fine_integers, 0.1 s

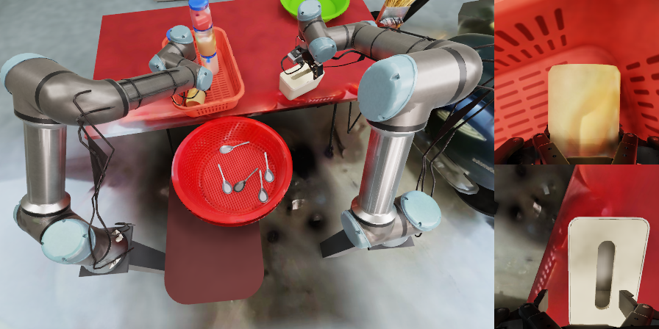R 656 -324 124, 12 -23 -97, 89 45 0, 88. L 663 176 33, 2 0 -100, 16 99 0, 71. Camera -154 3 928, 44 -2 -90, -8 -100 -1
65638,-32434,12416,15211,24838,-1954,8760,66348,17577,3275,2495,31100,44,7110

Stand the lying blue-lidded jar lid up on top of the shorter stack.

65641,-32438,12429,15210,24844,-1951,8760,66411,17473,3665,2495,31063,-4,3062
